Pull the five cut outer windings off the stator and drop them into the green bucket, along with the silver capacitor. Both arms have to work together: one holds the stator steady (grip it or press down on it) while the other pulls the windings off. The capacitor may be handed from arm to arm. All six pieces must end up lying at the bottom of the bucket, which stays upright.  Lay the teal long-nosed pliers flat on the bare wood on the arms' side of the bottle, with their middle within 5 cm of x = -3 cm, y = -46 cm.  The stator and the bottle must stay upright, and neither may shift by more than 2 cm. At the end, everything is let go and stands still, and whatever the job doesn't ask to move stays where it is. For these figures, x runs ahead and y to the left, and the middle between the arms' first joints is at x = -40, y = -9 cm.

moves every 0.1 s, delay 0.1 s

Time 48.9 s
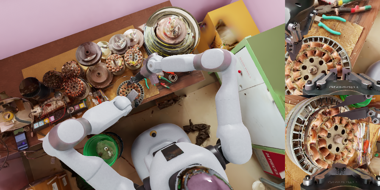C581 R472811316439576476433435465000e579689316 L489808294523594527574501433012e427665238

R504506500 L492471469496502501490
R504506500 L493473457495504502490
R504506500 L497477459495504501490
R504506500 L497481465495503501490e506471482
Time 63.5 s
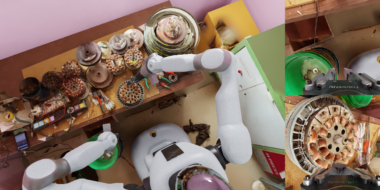C581 R472811316439576476433435465000e579689316 L451827237496600506599503516020e403682202

R504506500 L527470542507498500500
R504506500 L527470543507498500500
R504506500 L527470543506498501500
R504506500 L527469543506498501500
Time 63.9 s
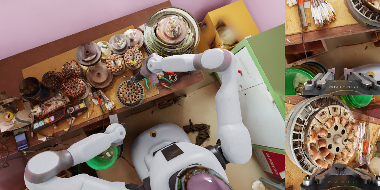C581 R472811316439576476433435465000e579689316 L462815254495599515598502520020e406678211

R504506500 L526469544507498501500
R504506500 L525470543507498501500
R504506500 L522479539506498501500
R504506500 L518487535505498502500
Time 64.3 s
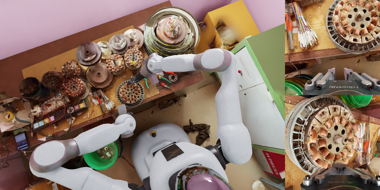C581 R472811316439576476433435465000e579689316 L473803271493597523597501524020e412675221

R504506500 L515492529504498501500e508511518
R504506500 L516496530504498501500e507517517
R504506500 L516500532504498501500
R504506500 L517501532504498500500
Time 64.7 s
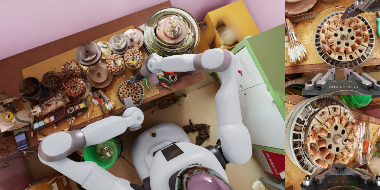C581 R472811316439576476433435465000e579689316 L481800283491595529597501526020e417679230

R504506500 L515501531504498501500
R504506500 L516502532504498501500e512521519
R504506500 L516502531504498501500e511524516
R504506500 L513507530503498500500
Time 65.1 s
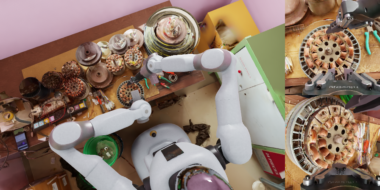C581 R472811316439576476433435465000e579689316 L488801295489594534596501528020e423684239

R504506500 L510510529503498500500
R504506500 L506511525503498501500
R504506500 L505508519e505520506
R504506500 L501509512e500522500
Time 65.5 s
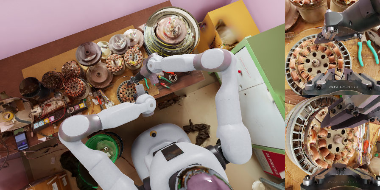C581 R472811316439576476433435465000e579689316 L493805305488592537595500530020e428690245

R504506500 L497512507
R504506500 L496511505
R504506500 L497509504
R504506500 L498508502
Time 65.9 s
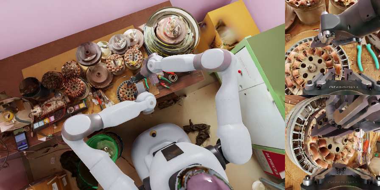C581 R472811316439576476433435465000e579689316 L493808309488592538595500531020e428696245

R504506500 L498507502e499512498
R504506500 L498507502e498512497
R504506500 L498507502
R504506500 L498506503
